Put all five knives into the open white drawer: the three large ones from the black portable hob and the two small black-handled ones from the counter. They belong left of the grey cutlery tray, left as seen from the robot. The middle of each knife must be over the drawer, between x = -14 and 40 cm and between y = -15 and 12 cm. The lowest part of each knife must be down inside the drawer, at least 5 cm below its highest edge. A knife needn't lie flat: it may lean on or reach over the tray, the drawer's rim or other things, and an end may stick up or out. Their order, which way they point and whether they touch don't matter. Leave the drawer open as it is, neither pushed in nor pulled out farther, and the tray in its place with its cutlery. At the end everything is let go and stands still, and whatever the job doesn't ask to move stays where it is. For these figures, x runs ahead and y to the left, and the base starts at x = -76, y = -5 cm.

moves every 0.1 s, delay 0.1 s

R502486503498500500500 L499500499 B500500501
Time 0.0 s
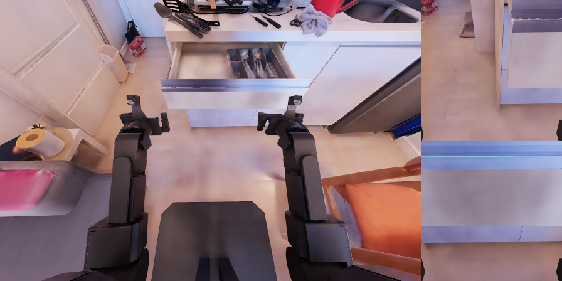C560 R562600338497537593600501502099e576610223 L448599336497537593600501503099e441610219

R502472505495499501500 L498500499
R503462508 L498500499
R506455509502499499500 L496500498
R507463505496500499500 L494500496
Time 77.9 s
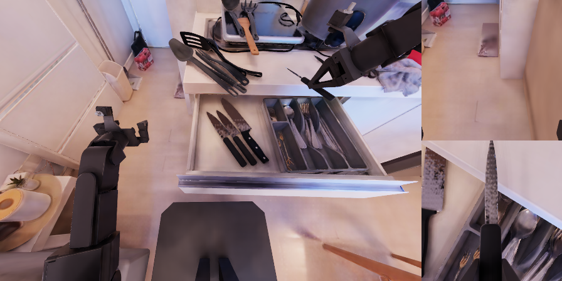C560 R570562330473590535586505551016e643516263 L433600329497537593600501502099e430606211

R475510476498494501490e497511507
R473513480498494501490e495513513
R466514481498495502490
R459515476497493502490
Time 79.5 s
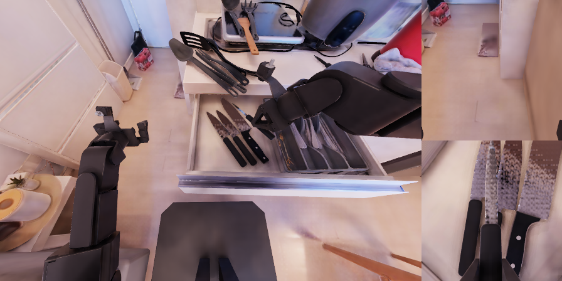C560 R531578310463589528579514560016e622534291 L433600329498537593600501502099e430606211

R470521484496496502490
R477523491498501501490
R476528497499505501490
R467536490496504501490e459541515
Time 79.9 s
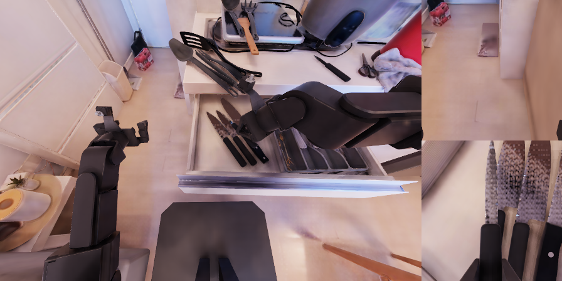C560 R523584307461588527579516559016e613541298 L433600329498537593600501502099e430606211

R477526493497502500490e472532508
R484528498496504499490
R488528504499508499490
R485531502498507499490
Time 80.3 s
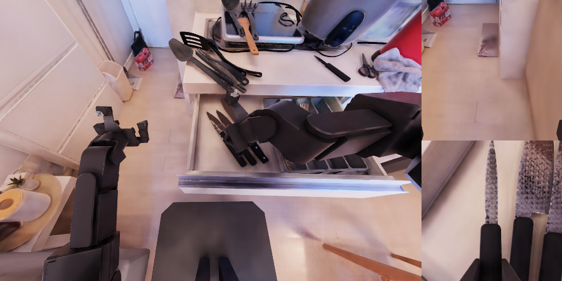C560 R515593307462587530583518553016e603552301 L433600329497537593600501502099e430606211

R485529497497504499490
R490521502499504500490
R492519501499503500490
R494518500
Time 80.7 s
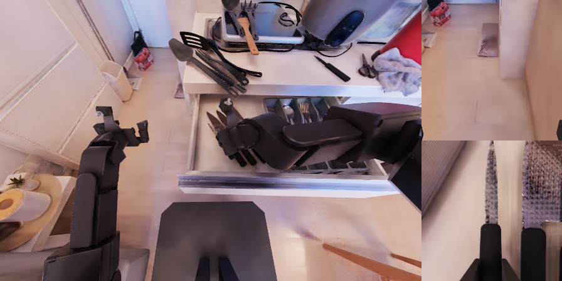C560 R512599306463588531585519549016e599557301 L433600329497537593600501502099e430606211

R494516500
R495515501
R495515501
R495516501499502499490e493517494
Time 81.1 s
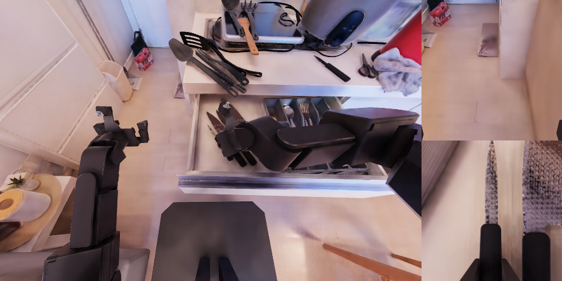C560 R512602307463588531585519548016e599560300 L433600329497537593600501502099e430606211

R495515500e493517494
R494513497497501500514
R494507499498500500509
R495506500499500500508
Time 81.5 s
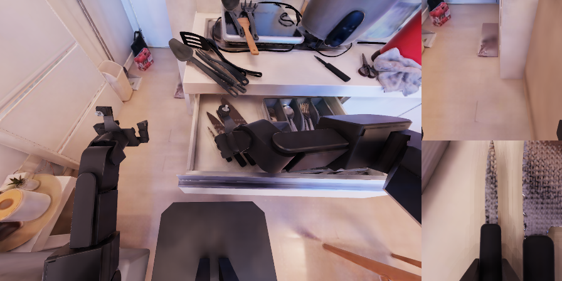C560 R511604307464588531586519547024e598563298 L433600329497537593600501502099e430606211

R496507500
R496507500
R497505499
R497503498
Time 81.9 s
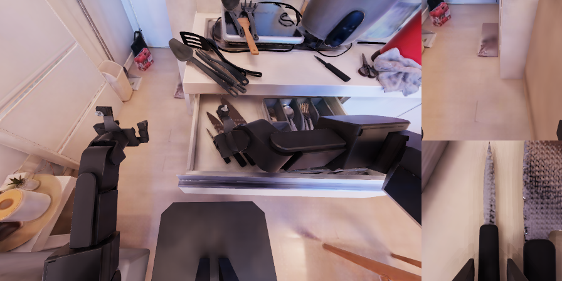C560 R511606307464588530586519547024e598564298 L433600329497537593600501502099e430606211

R499502499
hold
hold
hold
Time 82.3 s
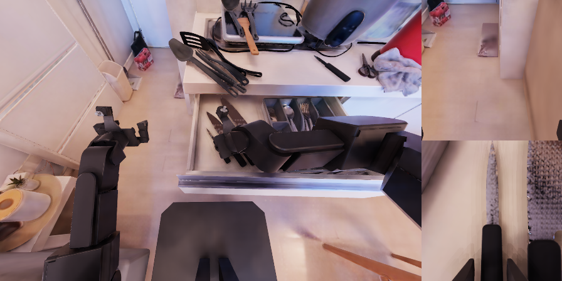C560 R510606307464588530586519547024e597563299 L433600329497537593600501502099e430606211

hold
R502485496
R505470492
R503448493502496501500
R500434492503492502500
R511436499504492502514
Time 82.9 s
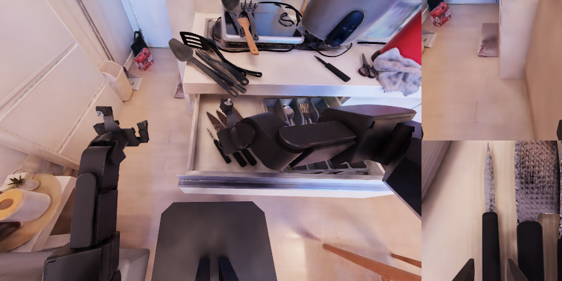C560 R513593305467590528587518546024e599555302 L433600329497537593600501502099e430606210

R522441504504493502514e531460497
R536460512504498500509e545471483
R541476516504501499500
R540484514502501498500
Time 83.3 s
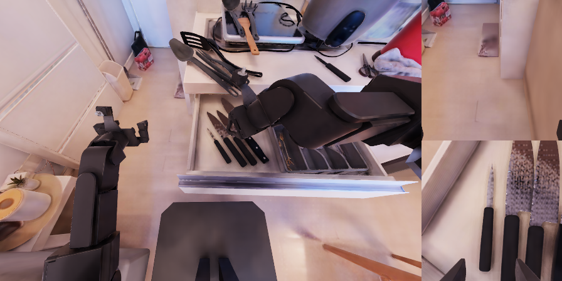C560 R522578308464589527583517553037e608543301 L433600329497537593600501502099e430606211

R527488510502502499500
R528489512503503499500
R531489512
R543488518502504498500e540476465
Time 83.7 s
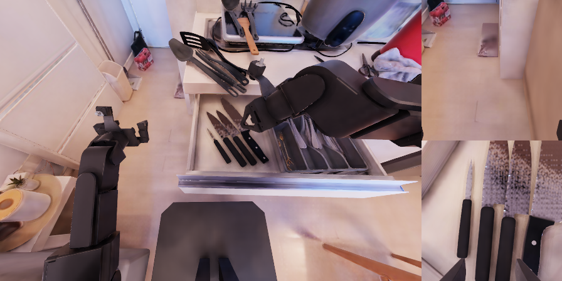C560 R531574311464589527581516556037e620539293 L433600329497537593600501503099e430606211

R533492516502505498500e527479477
R531490517503504497500
R532490515502502498500
R544489521503505498500
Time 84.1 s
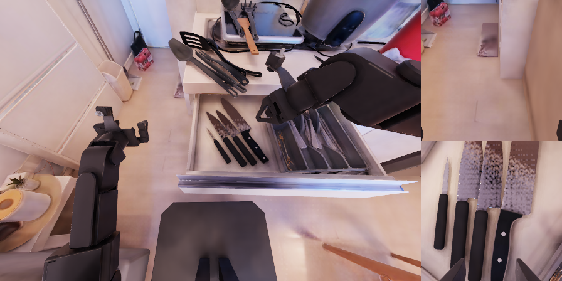C560 R540573314466590528582514556037e628534285 L433600329497537593600501502099e430606211

R534490517503505498500
R532491515502504498500
R532489514
R545486521503505497500
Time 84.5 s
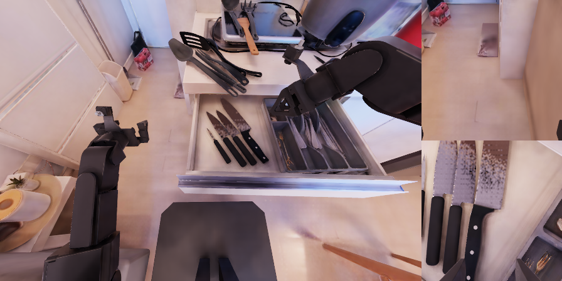C560 R551571319467590528582512556037e636530275 L433600329497537593600501503099e430606211

R535489518503506497500
R530489515502504498500
R533489513
R546486519503505498500
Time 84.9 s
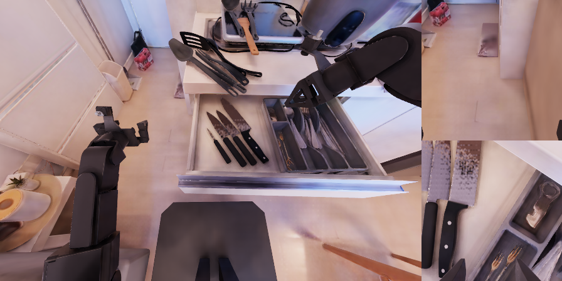C560 R561569324469590529582510556037e641526267 L433600329497537593600501503099e430606211

R536488516503506498500
R531489514502505498500
R532488514502502498500
R544486518502504498500
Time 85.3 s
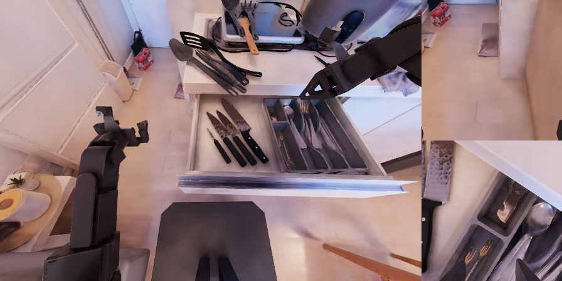C560 R572567329472591531583507555037e643524261 L433600329497537593600501502099e430606211

R536488514502505499500
R533489515502506498500
R532490517502503498500
R541488523503505498500
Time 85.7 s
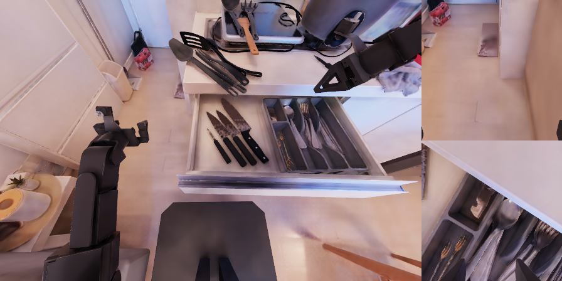C560 R582565334474591532584505554037e645522258 L433600329497537593600501502099e430606211

R534490516502506499500
R531492518502507499500
R530494522502506498500
R535495530502507498500
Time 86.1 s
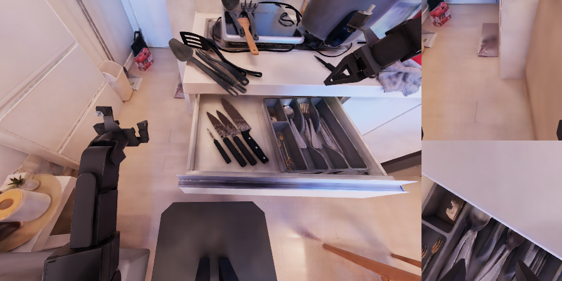C560 R593564341477591535587503549037e645521258 L433600329497537593600501502099e430606211

R523495521502505499500
R517498523501505499500
R518499527502505499500e495496514
R521500532502507500500e493497517
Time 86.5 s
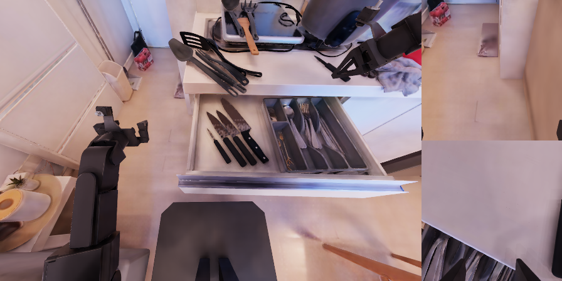C560 R601565351480591537590502543037e644521261 L433600329497537593600501502099e430606211

R519499522501505499500
R516499518501504499500
R512498517501504499500
R511497516501504499500
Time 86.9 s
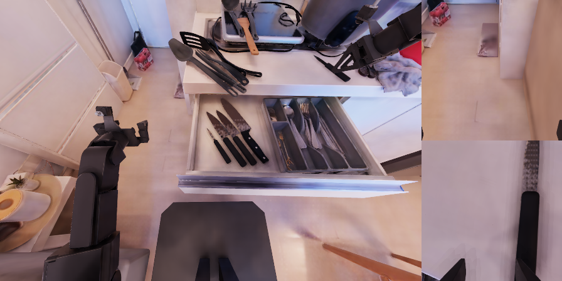C560 R606567358483591538593501538037e642521266 L433600329497537593600501502099e430606211

R509497513
R508496510
R508496509501502499500
R506495509502502499500
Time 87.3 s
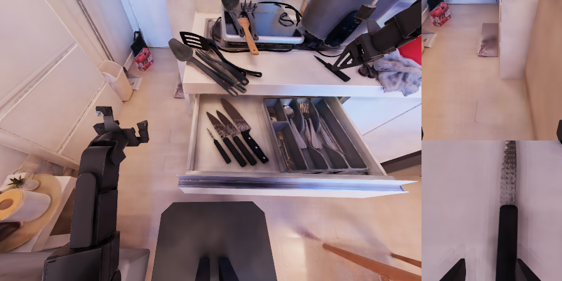C560 R609567362484591538593501536037e640522268 L433600329497537593600501502099e430606211

R505495509502502499500
R505495509
R505495508501502500500
R504495505
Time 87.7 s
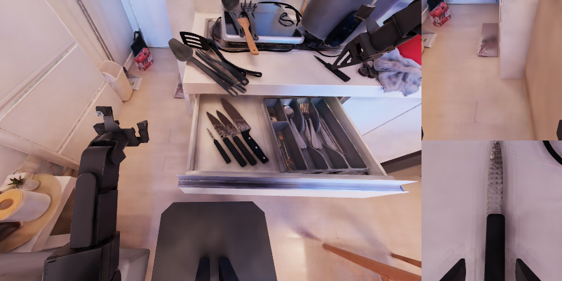C560 R610568365485591539594500534037e640522270 L433600329497537593600501502099e430606211

R502494502
R501494502
R501494502
R501494502
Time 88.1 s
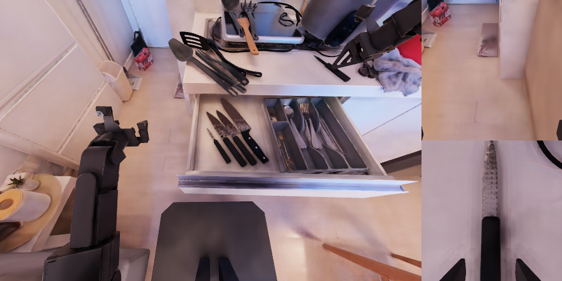C560 R611568365486591539594500534037e639522270 L433600329497537593600501502099e430606211

R501496501
hold
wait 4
R500503499
R499506499
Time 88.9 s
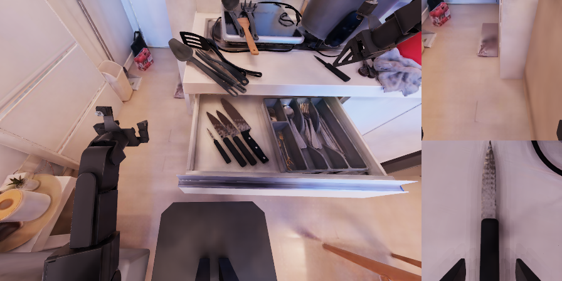C560 R611567365486590540594500533037e639522270 L433600329497537593600501502099e430606211

R499507499
R499510498
R499511498
R499512497
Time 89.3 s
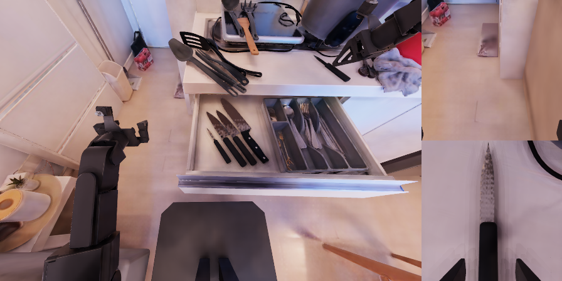C560 R611567366486590542594500533037e639522270 L433600329497537593600501502099e430606211

R499515496
R499516497
R499515497
R499514497
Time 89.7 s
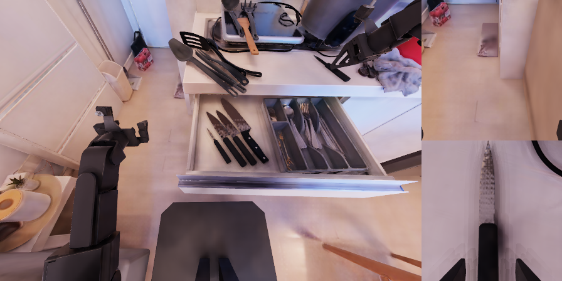C560 R611569366486590542594500533037e639522270 L433600329497537593600501502099e430606211

R499514497
R499514497
R499515497
R499515498
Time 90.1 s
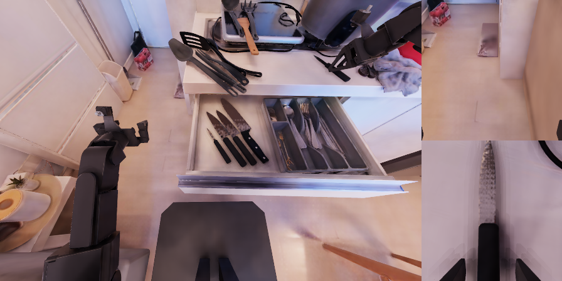C560 R611571366486590542594499533037e639523270 L433600329497537593600501502099e430606211

R500514497
R500515497
R500500500500500500500
hold
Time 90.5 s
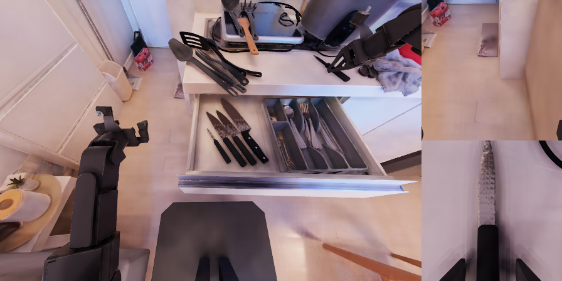C560 R611572366486589543594499533037e639523270 L433600329497537593600501502099e430606211

hold
R500503499
R500503499499500500463
R500501500500500500463
R500501500500500500477
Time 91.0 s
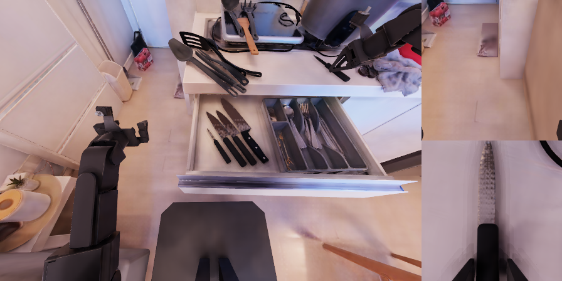C560 R611572366486589542594499533016e639523270 L433600329497537593600501502099e430606211

R499501500500500500485
R499495500500500500485
R499488500500500500485
R499482499
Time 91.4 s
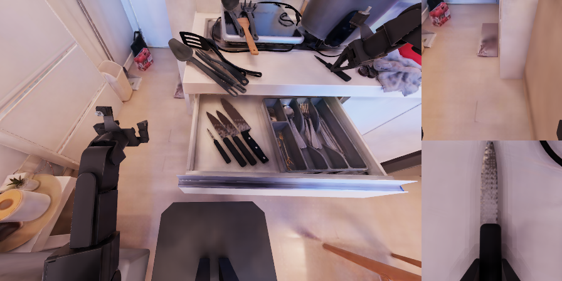C560 R611572365486590541594499533016e639523270 L433600329497537593600501502099e430606211

R499477498
R501477495
R502481492
R502487491
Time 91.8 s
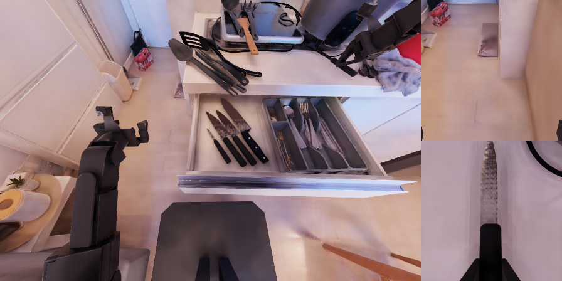C560 R612567365487590541595499532016e639522270 L433600329497537593600501502099e430606211

R501490494
R499493497
R499494497
R499494497
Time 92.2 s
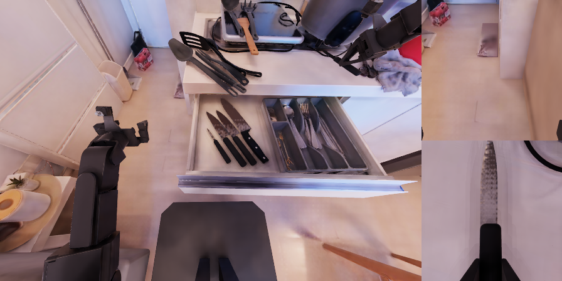C560 R612566364487590541595499532015e640521268 L433600329497537593600501502099e430606211

R499494497
R500495498
R500497499
hold
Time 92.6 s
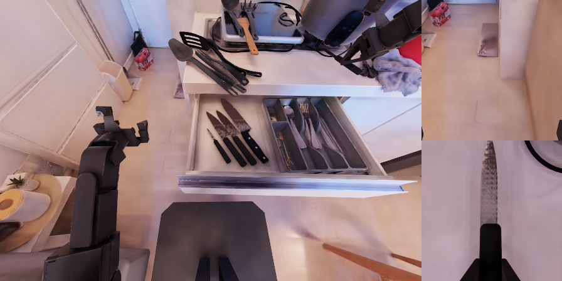C560 R612564364487590542595499533015e641521268 L433600329497537593600501502099e430606211

hold
hold
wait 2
R489500490500498501490
R478499479500496501490
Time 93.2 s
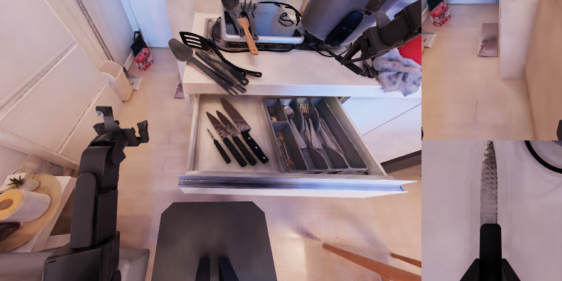C560 R611564363486590542595500532015e641521267 L433600329497537593600501502099e430606211

R478501479499495500490
R475503479499495501490
R473506477498495501490
R469507471498493501490
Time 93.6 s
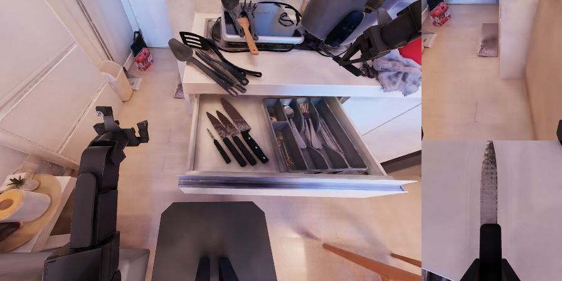C560 R602561355483589542593501537015e643520263 L433600329497537593600501502099e430606211

R476506478498495501490
R476506478498495500490
R474506476498496501490
R469506470498494501490
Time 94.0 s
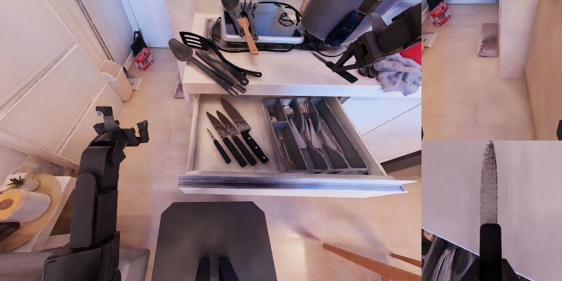C560 R593561347479589540591502542015e644520260 L433600329497537593600501502099e430606211

R477506477498495500490
R476506478498495500490
R474506476498495501490
R469506470498494501490
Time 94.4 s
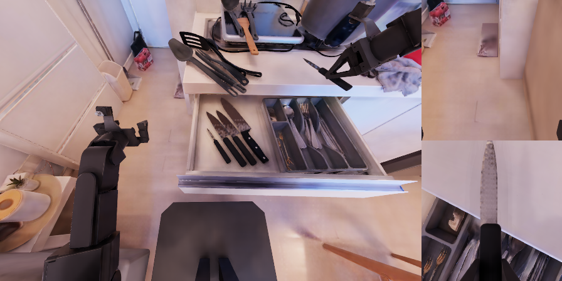C560 R584561338476589538588504546015e644520259 L433600329497537593600501502099e430606211

R477506477498495501490
R476506478498495501490
R474508478498496501490
R466509473497493501490
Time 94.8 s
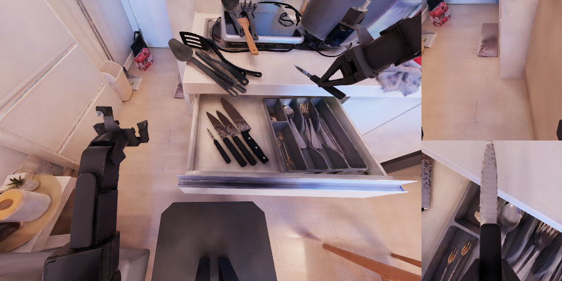C560 R576561330474589537587505550015e644520259 L433600329497537593600501502099e430606211

R471509479497494501490
R468510482498494502490
R464513481497494502490
R458515476497492502490
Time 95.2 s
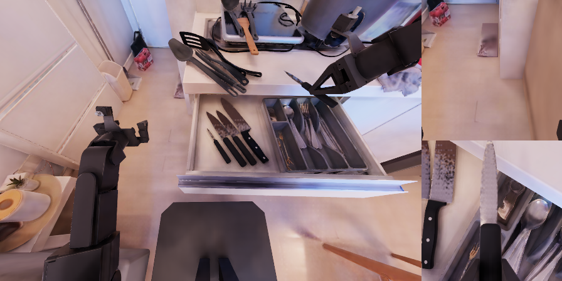C560 R567562324471589535585507552015e643521261 L433600329497537593600501502099e430606211

R466513481497493502490
R468514482497494502490
R467516484497495502490
R457519480497492502490
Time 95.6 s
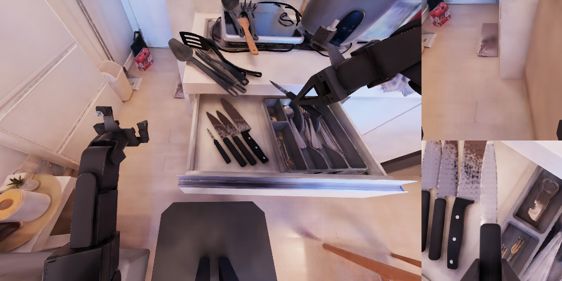C560 R556565318467589531582511556015e640524268 L433600329497537593600501502099e430606211

R466515483497493502490
R468516485497494502490
R467518487497496502490
R457521482496493503490
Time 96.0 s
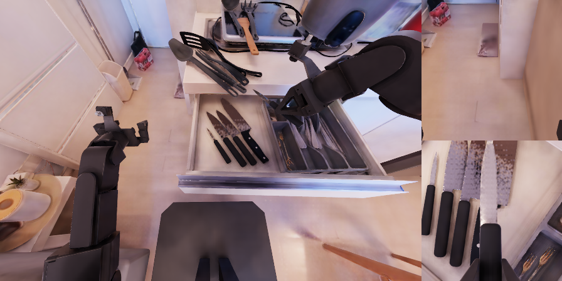C560 R545570314464589528580513559015e635529277 L433600329498537593600501502099e430606211

R466516484497494503490
R470516485497495502490
R467518487498496502490
R458521482496494503490
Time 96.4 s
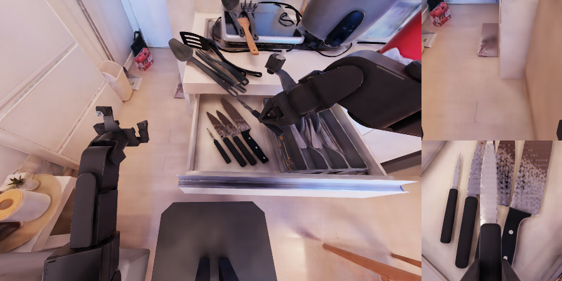C560 R536574311461588526578516561015e628533286 L433600329497537593600501502099e430606211

R467517483496494502490
R471518487497497502490
R469521489498501503490e468531518
R460526484496499503490e460538520
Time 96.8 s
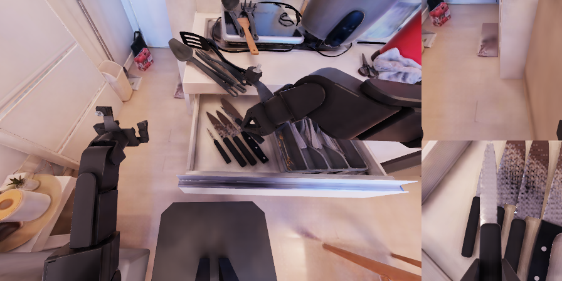C560 R523579308458587525576519562015e617541295 L433600329497537593600501502099e430606211

R469522484495498502490
R475523493497503502490
R475528499498509502490
R469535493495508502490
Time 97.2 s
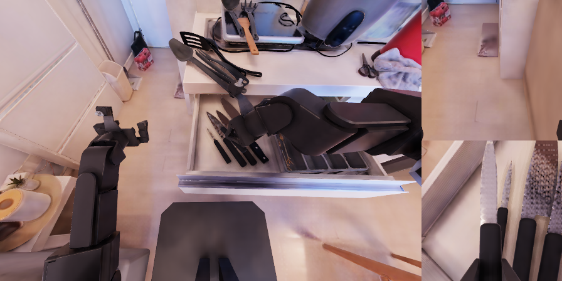C560 R514586304455586526579524557015e606552299 L433600329498537593600501502099e430606211

R472535496496509502490
R481532502497510501490
R486529501497509500490
R487524501498507500490
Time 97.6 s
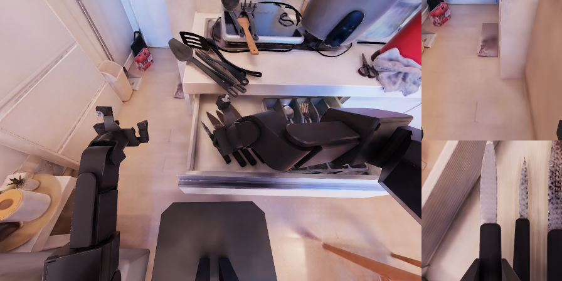C560 R507596305456585529584528546015e596562300 L433600329497537593600501502099e430606211

R489517499498503500490
R492516499e491519493
R494515501499502499490e493518491
R494519498497502499490
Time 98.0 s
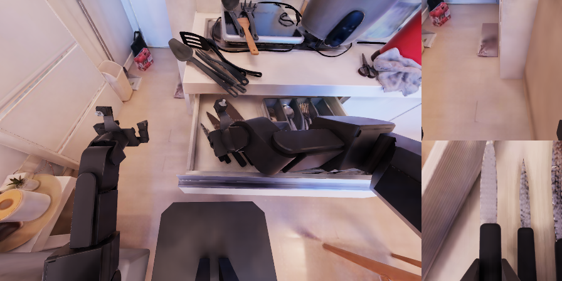C560 R505600305457585530586528543015e594567298 L433600329497537593600501502099e430606211

R493515500
R494513501
R494514501498502500490
R495514501
